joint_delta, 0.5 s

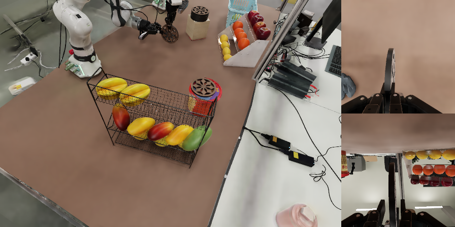R joints 72 35 19 -130 -98 82 -17, 266 -57 142, 100 7 0, -7 100 0, 28. L joints -40 29 -26 -97 14 122 -74, 322 -54 189, 0 0 -100, 6 -100 0, 10. Camera 855 -1143 871, -23 54 -81, 88 47 6

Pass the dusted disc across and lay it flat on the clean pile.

R512502521495525480506504 L507498501518496481514490
